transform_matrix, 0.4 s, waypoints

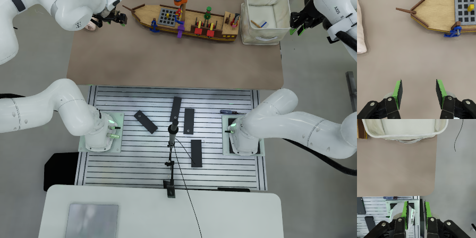R 349 -520 282, 0 1 -100, 0 -100 -1, 29. L 408 267 231, 40 -5 -91, -18 -98 -2, 60. Camera -240 -26 1003, 25 0 -97, 3 -100 1
right matrix: 1.000 -0.001 0.002 0.349 -0.001 -1.000 0.006 -0.520 0.002 -0.006 -1.000 0.282; gripper: 0.029
left matrix: 0.898 -0.176 0.403 0.408 -0.169 -0.984 -0.054 0.267 0.406 -0.020 -0.914 0.231; gripper: 0.060

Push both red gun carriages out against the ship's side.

right matrix: 1.000 0.000 0.002 0.348 0.000 -1.000 0.006 -0.520 0.002 -0.006 -1.000 0.282; gripper: 0.028
left matrix: 0.983 -0.175 0.057 0.390 -0.175 -0.985 -0.011 0.365 0.058 0.000 -0.998 0.249
